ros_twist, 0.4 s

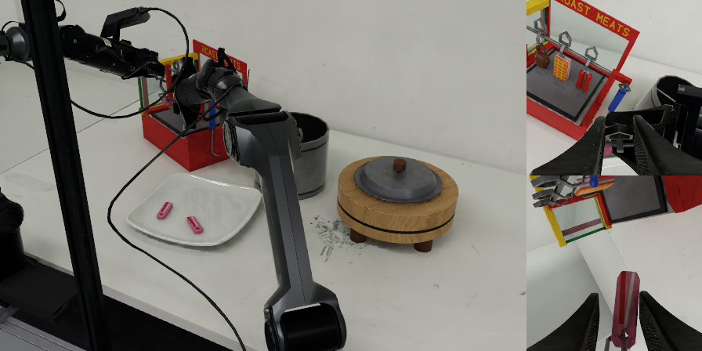R 413 206 208, 41 78 -48, -43 -30 -85, 30. L 380 230 279, 86 -18 -48, -2 -95 32, 21. Camera -546 -541 711, 76 42 -50, 49 -87 0

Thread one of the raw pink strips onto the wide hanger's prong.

right_twist: {linear: {x: -0.032, y: -0.066, z: 0.037}, angular: {x: -0.02, y: -0.03, z: 0.02}}
right_gripper: {position: 0.031}
left_twist: {linear: {x: 0.000, y: 0.000, z: 0.000}, angular: {x: 0.00, y: 0.00, z: 0.00}}
left_gripper: {position: 0.000}
